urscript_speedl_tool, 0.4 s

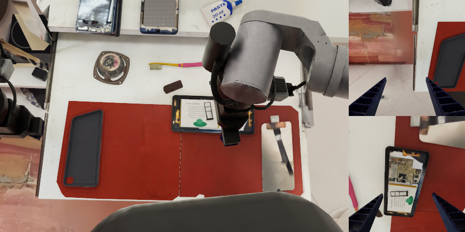R 96 788 220, 1 100 -1, 13 -1 -99, 96. L -310 756 167, 0 100 0, 100 0 -3, 78. Camera 833, 0 96 26, 100 0 0

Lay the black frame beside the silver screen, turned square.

speedl(in_tool([-0.018, -0.013, 0.001, 0.01, 0.00, 0.20]), a=5) # right
rq_move(18) # right
speedl(in_tool([0.000, 0.000, 0.000, 0.00, 0.00, 0.00]), a=5) # left
rq_move(61) # left
